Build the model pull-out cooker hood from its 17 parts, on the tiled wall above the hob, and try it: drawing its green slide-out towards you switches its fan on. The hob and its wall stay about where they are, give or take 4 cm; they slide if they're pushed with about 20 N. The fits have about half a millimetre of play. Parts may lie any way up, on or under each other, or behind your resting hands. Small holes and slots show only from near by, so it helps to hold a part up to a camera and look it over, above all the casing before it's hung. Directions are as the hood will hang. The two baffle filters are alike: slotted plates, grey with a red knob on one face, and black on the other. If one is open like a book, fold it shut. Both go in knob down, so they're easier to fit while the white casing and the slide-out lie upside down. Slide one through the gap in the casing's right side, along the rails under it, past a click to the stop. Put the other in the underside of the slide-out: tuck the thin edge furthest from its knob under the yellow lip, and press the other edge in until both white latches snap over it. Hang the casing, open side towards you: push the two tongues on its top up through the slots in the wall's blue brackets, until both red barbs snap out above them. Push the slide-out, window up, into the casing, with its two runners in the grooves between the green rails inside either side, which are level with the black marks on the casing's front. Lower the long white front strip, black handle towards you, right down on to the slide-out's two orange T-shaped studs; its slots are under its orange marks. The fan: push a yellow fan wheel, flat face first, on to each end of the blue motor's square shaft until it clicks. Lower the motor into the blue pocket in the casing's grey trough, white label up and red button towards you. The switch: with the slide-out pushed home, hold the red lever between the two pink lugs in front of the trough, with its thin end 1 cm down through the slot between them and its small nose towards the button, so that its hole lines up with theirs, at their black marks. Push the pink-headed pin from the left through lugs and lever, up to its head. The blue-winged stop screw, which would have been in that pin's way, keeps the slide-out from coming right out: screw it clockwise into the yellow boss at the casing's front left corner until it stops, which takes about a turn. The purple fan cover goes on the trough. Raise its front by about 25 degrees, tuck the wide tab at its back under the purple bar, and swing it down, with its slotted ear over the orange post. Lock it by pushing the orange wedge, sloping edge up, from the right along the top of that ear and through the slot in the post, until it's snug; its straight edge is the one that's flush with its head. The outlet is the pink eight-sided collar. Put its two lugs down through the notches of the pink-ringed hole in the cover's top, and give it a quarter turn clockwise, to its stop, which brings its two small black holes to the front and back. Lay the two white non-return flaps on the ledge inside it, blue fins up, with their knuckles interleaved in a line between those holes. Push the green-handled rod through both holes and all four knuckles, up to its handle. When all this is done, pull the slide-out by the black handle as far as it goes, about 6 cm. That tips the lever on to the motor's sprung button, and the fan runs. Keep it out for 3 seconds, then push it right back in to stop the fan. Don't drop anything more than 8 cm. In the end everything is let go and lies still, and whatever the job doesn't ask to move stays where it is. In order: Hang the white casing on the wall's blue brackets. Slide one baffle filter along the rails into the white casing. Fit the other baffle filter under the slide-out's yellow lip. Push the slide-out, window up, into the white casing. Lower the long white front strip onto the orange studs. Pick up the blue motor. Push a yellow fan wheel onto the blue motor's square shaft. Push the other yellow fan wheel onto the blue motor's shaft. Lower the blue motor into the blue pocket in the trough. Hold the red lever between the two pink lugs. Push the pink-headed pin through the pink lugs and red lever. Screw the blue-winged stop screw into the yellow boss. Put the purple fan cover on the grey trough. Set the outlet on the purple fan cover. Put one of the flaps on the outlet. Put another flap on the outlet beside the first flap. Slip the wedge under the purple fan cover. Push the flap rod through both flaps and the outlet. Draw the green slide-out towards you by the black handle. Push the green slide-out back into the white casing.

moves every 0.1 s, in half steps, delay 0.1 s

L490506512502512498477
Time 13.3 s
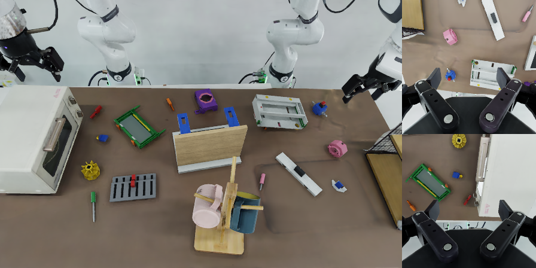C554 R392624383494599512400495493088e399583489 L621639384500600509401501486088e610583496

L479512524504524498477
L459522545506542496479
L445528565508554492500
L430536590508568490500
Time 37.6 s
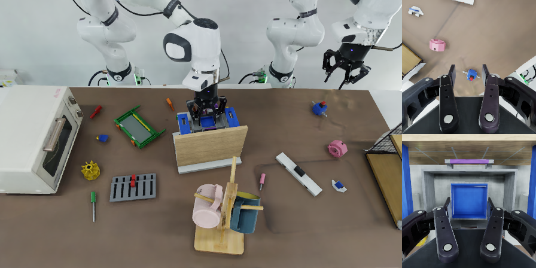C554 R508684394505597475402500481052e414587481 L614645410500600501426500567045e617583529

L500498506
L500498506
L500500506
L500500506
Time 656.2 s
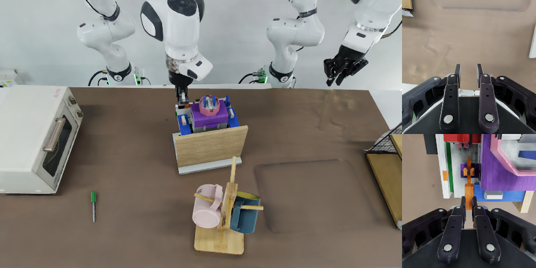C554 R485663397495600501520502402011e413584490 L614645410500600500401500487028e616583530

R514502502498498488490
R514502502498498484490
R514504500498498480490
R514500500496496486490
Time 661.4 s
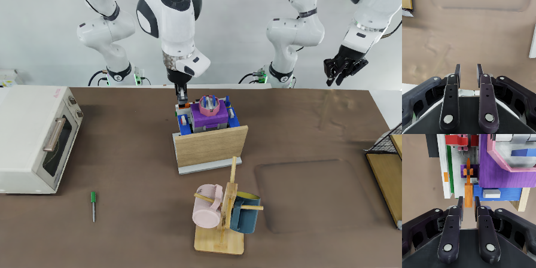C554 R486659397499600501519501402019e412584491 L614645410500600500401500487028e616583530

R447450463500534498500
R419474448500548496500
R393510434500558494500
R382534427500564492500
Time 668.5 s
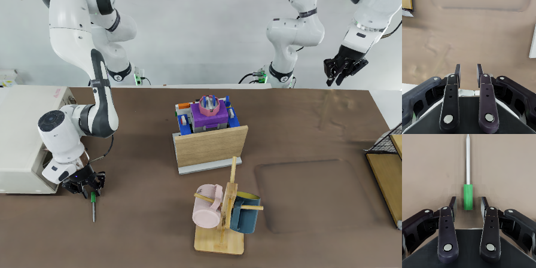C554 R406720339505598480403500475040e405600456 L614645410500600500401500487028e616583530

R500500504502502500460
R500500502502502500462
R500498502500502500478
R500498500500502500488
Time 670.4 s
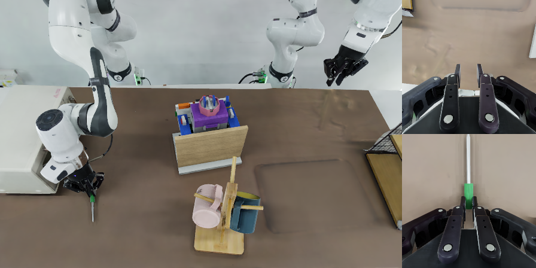C554 R406718339505598481403501476012e405599457 L614645410500600500401500487028e616583530

R508400514
R531388541
R551384565498500504490
R570394592
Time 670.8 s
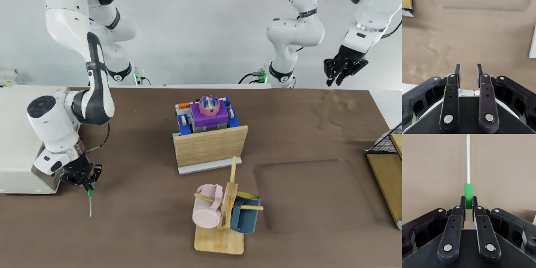C554 R411701341507598480403503477012e405594466 L614645410500600500401500487028e616583530

R580406610
R581416622
R579422624496498504490
R579426624496498504490
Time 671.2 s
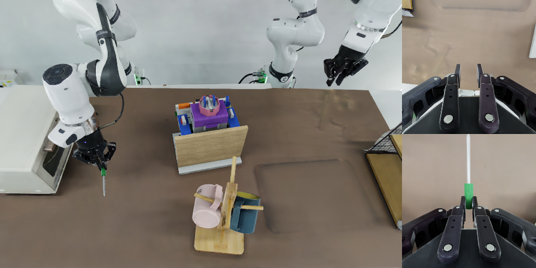C554 R426686355508598480403503478012e404586481 L614645410500600500401500487028e616583530

R579428624496498506490
R581430622496498506490
R583432620494500506490
R581434616494500506490
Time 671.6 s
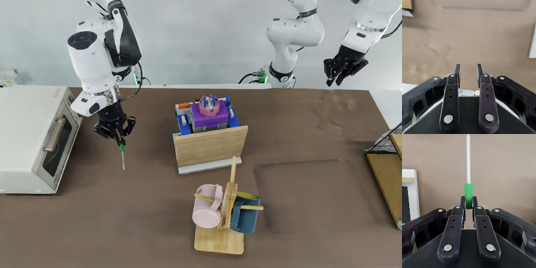C554 R439676370508598480403504478012e402582494 L614645410500600500401500487028e616583530

R581436616494500508490
R581438612494498508490
R582438610492500508490
R582440606492500508490
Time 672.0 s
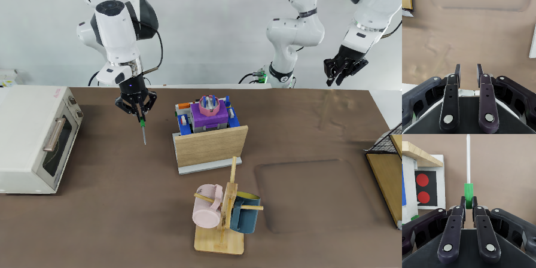C554 R455666386509598480403504478012e400581507 L614645410500600500401500487028e616583530

R580442604492500508490
R582444602492500508490
R584446598492500506490
R588446594490500506490
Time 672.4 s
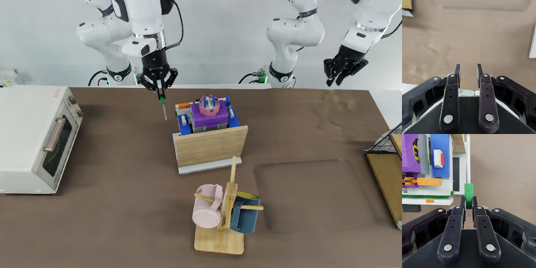C554 R471656404508597479403504478012e398581516 L614645410500600500401500487028e616583530

R592446590490500506490
R598448586492502506490
R602452582492502506490
R597472558492502504490
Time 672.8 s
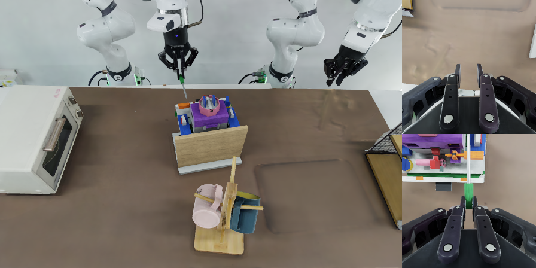C554 R487649420508597478402503478012e398582521 L614645410500600500401500487028e616583530

R591492536492502504490
R564520493494500504490
R541540461494500506490
R521536450494500506490
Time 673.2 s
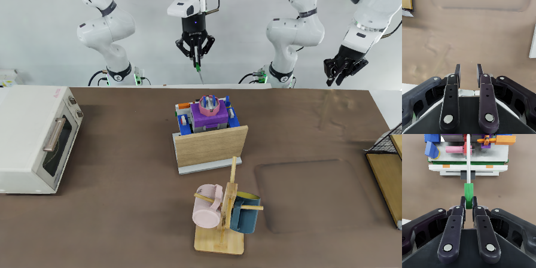C554 R499646429508597477402503479012e400582521 L614645410500600500401500487028e616583530

R515524454494500504490
R511510462492500502490
R507500468490500502490
R505496470490500502490
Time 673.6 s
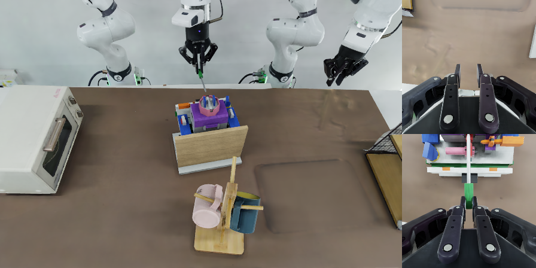C554 R501651427507597478402502479012e402581517 L614645410500600500401500487028e616583530

R503496472490500502490
R505500478492500502490
R504502484
R504504492
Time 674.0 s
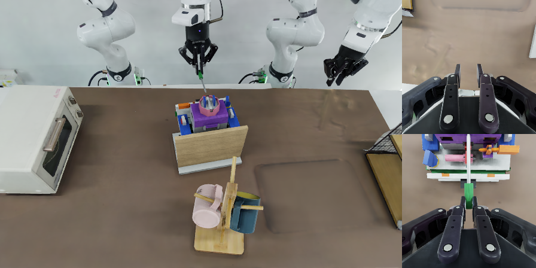C554 R501650424506597475402501479012e403581516 L614645410500600500401500487028e616583530

R504504496
hold
hold
hold
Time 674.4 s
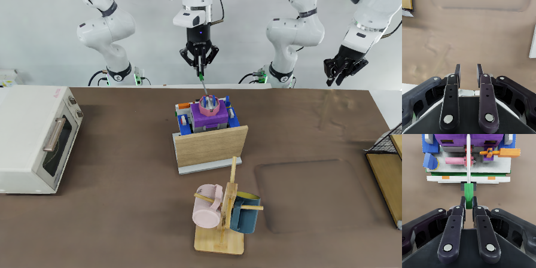C554 R501651423506596474402500479012e404581515 L614645410500600500401500487028e616583530

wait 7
R498498496
R500498490502502500490
R500498490
R500500492
R502502496
hold
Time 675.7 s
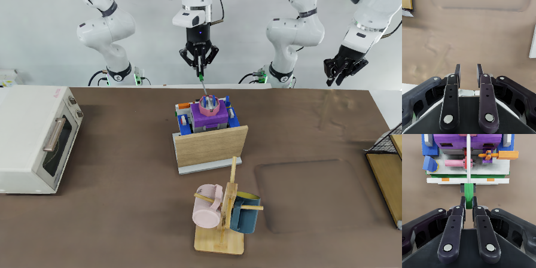C554 R501650422506596474402500479012e404581515 L614645410500600500401500487028e616583530

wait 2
R502500496
R502500492
R502500490
R500500490
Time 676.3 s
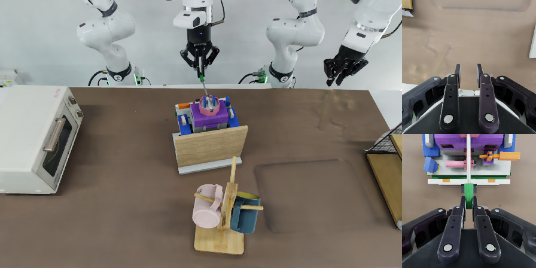C554 R502650421506596474402501479012e404581514 L614645410500600500401500487028e616583530

R498500488
R498500488
R498500488
R498500488
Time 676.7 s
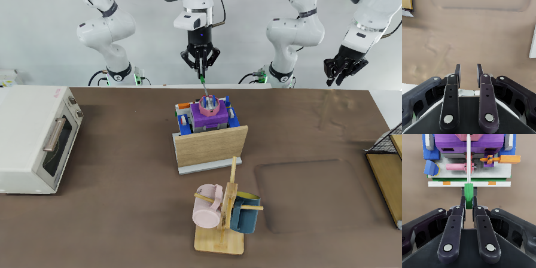C554 R502650420506596474402501480012e405581513 L614645410500600500401500487028e616583530

R498498488
R498498488
R498498492
R498498494
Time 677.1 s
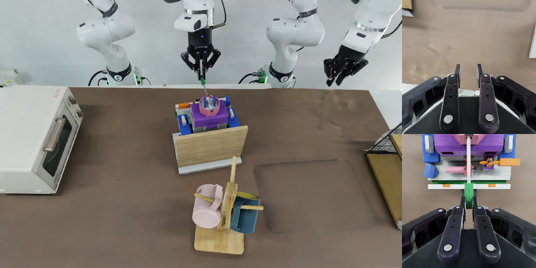C554 R503651418506597475402501480012e406581512 L614645410500600500401500487028e616583530

R498498496
R496496498
R496496498
R496496498
R496498500
R496498500
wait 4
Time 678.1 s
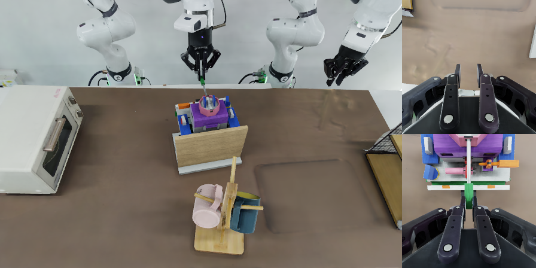C554 R502651418505597475402500480012e406581511 L614645410500600500401500487028e616583530

hold
R502498496
R502498492
R504498488
R506500484
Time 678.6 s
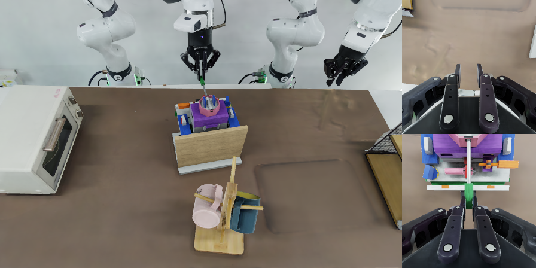C554 R502650417505597475402500479012e406581511 L614645410500600500401500487028e616583530

R506500482
R506500480
R506500480
R508500480
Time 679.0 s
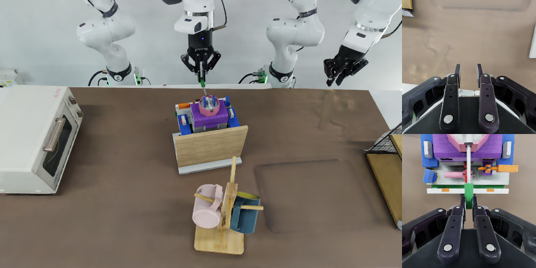C554 R503650415505597475402500479012e407581509 L614645410500600500401500487028e616583530

R508500480
R508500480
R508500482
R508500482
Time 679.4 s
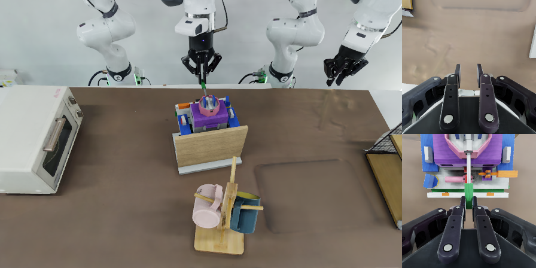C554 R503651413505597475402500480012e408581507 L614645410500600500401500487028e616583530

R506500486
R504500492
R504498494
R504498498
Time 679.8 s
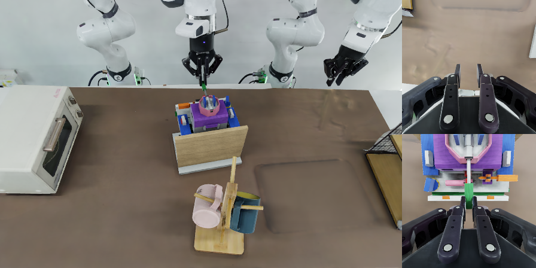C554 R504651411505597475402500480012e409581506 L614645410500600500401500487028e616583530

R502500498
hold
hold
hold
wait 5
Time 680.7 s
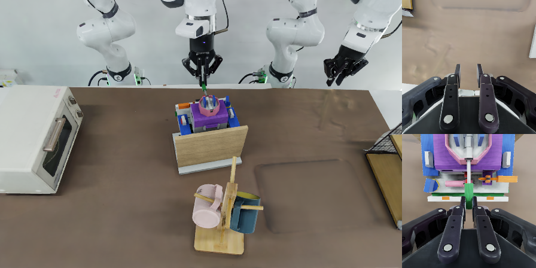C554 R504650411505597475402500479012e409582506 L614645410500600500401500487028e616583530

R504500496
R504500492
R504500488
R504500484
R504500482
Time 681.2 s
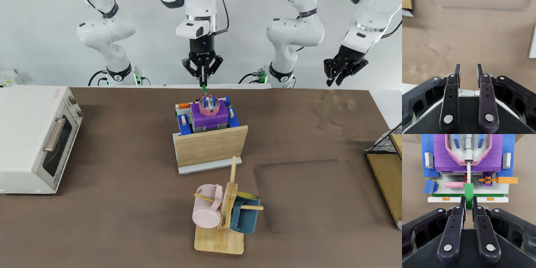C554 R504650410505597475402500479012e409582505 L614645410500600500401500487028e616583530

R504500482
R504500482
R504500482
R504500482
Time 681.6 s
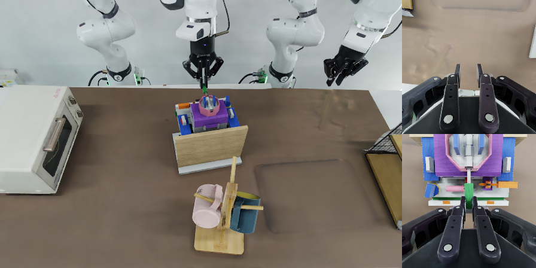C554 R504650408506597475402500480012e410582503 L614645410500600500401500487028e616583530

R504500482
R502500482
R502498482
R502498486
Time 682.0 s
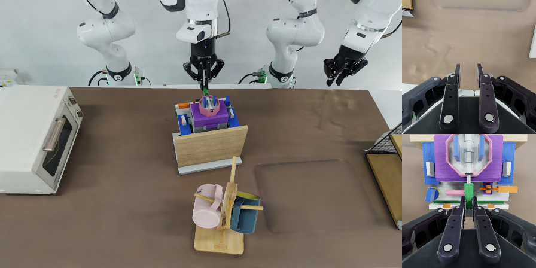C554 R505651406506597475402501480012e411582502 L614645410500600500401500487028e616583530

R500498490
R500500494
hold
hold
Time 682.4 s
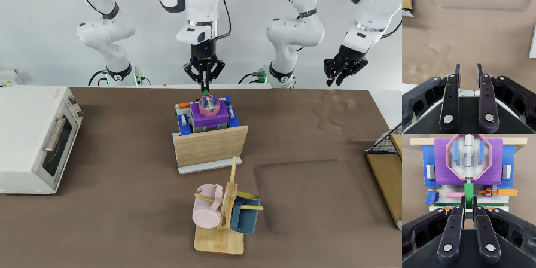C554 R505651404506597475402501480012e411582501 L614645410500600500401500487028e616583530

hold
hold
hold
R502498498
R502498496
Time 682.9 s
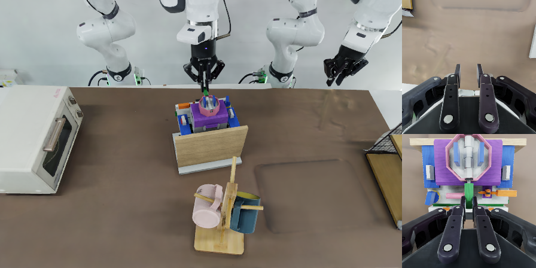C554 R505650404506597475402500479012e411582500 L614645410500600500401500487028e616583530

R502498494
R502498494
R502498492
R502498492
R502498494
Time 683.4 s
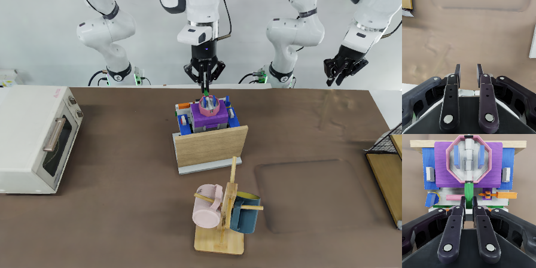C554 R506651403505597475402500479012e412582500 L614645410500600500401500487028e616583530

R502498496
hold
hold
hold
hold
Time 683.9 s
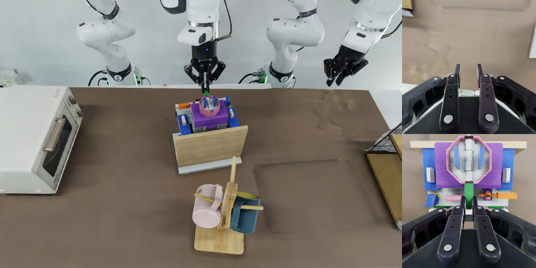C554 R506650403505597475402500479012e412582499 L614645410500600500401500487028e616583530

hold
hold
hold
R500500498502500500514
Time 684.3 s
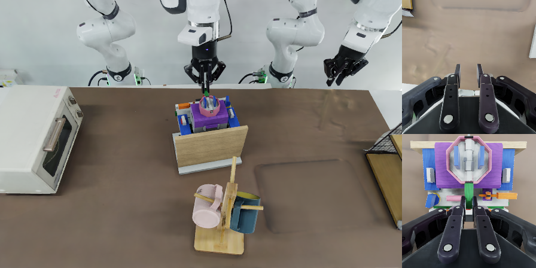C554 R506650403505597475402500479012e412583499 L614645410500600500401500487028e616583530

R500500498502500500508
R500500498500500500508
R500504502
R500510510
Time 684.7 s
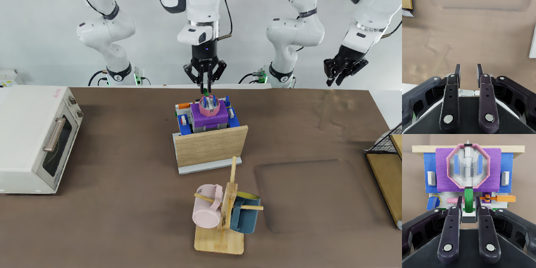C554 R506649401506596474402500480020e412583498 L614645410500600500401500487028e616583530

R500512512
R498510512
R496508510
R496504508
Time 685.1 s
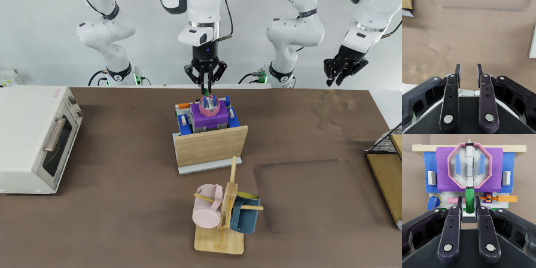C554 R506650401506597475402500479020e412583498 L614645410500600500401500487028e616583530

R496502508
R496500506
R496498506
R496498504
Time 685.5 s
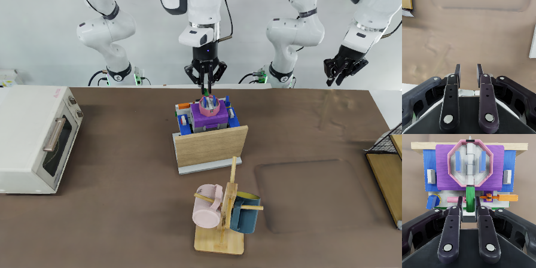C554 R506651402505597475402500479020e412583498 L614645410500600500401500487028e616583530

R496496504
R496496502
R496496502
R496498502
R496498502
hold
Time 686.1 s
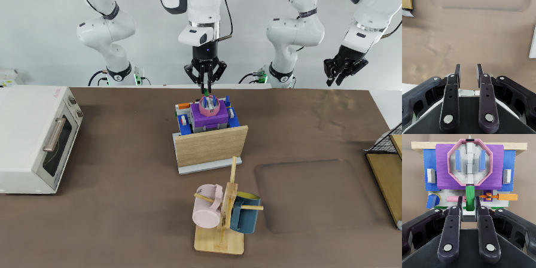C554 R506650402505597475402500479020e412583499 L614645410500600500401500487028e616583530

hold
hold
hold
hold
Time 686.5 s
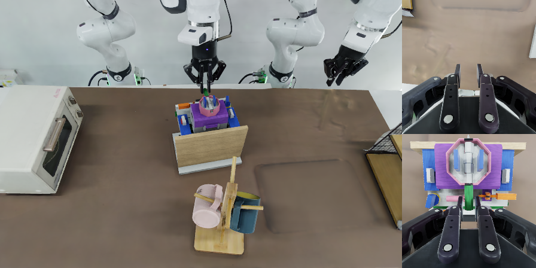C554 R506650402505597475402500479020e412583499 L614645410500600500401500487028e616583530

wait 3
R502490504
R502480506
R500462512
R500448514
R499440528492504500500
